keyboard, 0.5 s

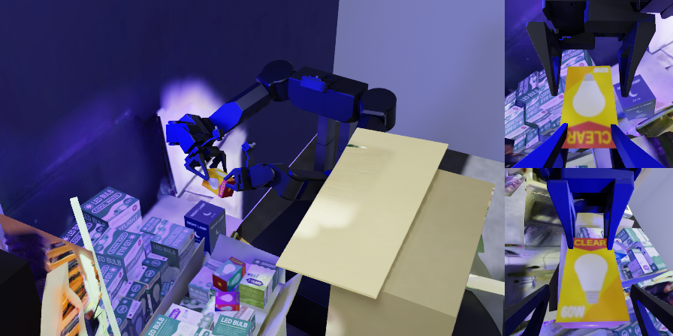R -111 1017 1443, 52 45 -73, -59 -43 -68, 83. L -69 1014 1409, -79 45 41, 59 42 69, 37. Base. Camera 1427, 0 56 83, 100 0 0

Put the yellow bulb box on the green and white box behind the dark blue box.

R> x22 L> x6
